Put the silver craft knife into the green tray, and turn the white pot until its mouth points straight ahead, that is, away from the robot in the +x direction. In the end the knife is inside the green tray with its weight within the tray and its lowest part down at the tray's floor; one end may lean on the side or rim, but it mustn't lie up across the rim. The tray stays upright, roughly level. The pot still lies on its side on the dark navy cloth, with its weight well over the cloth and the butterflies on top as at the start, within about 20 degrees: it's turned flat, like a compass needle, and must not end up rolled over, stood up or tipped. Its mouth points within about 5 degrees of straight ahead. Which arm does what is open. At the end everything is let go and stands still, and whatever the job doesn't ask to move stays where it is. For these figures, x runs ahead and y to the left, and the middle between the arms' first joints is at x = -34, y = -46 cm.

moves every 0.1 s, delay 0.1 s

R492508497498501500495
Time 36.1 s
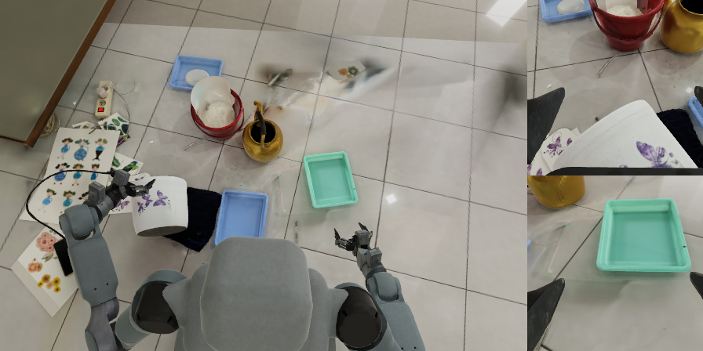C570 R585823317481557580597499524101e602733176 L393786352533563570590500457102e398763217

R483515494496502499495
R469525490493504499489
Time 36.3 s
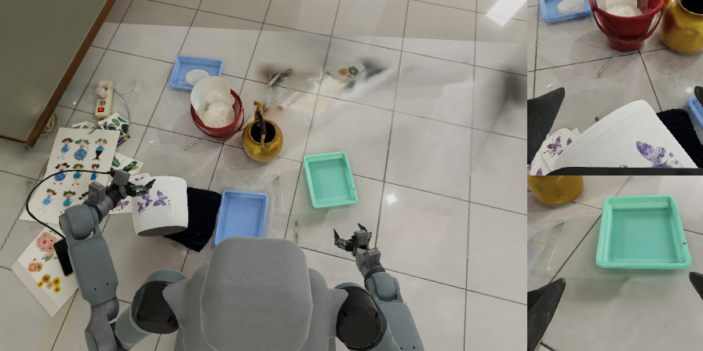C570 R584825316482559579597499523099e601734176 L393786352533563570590500457102e398763217

R461530489492505499491
R455533488491505500486
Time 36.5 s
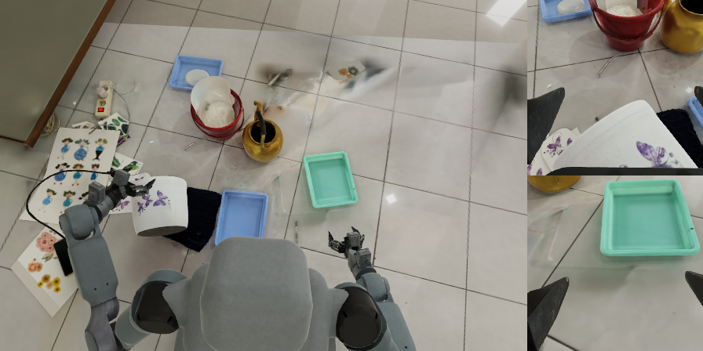C570 R580829314485562577598498520096e600736176 L393786352533563570590500457102e398763217

R455534488491505500489
R454534488491506500485
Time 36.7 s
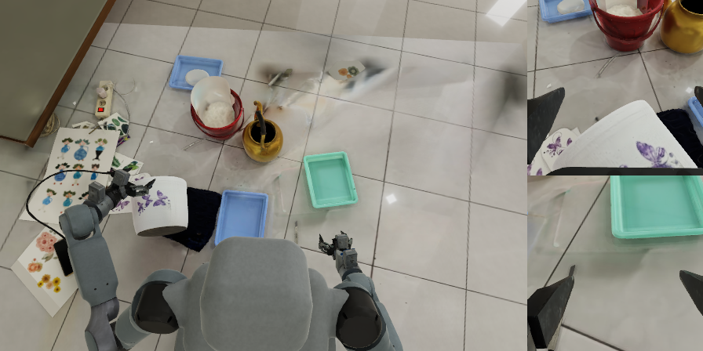C570 R570838311490569572599499515086e594742176 L393786352533563570590500457102e398763217

R454536487491506499489
R457536487491505499486
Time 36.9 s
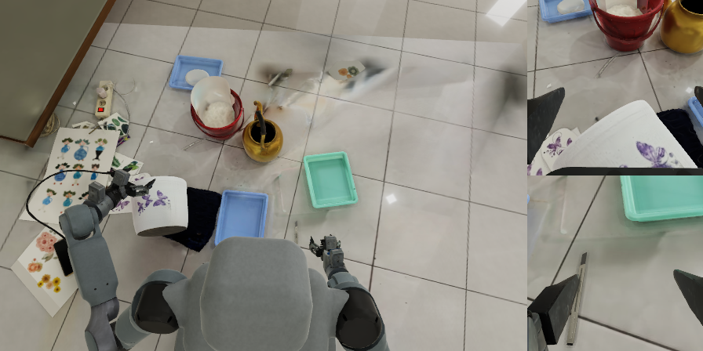C570 R561845308493573568599499511077e587748177 L393786352533563570590500457102e398763217

R460535487491505500490
R467529490493504500489
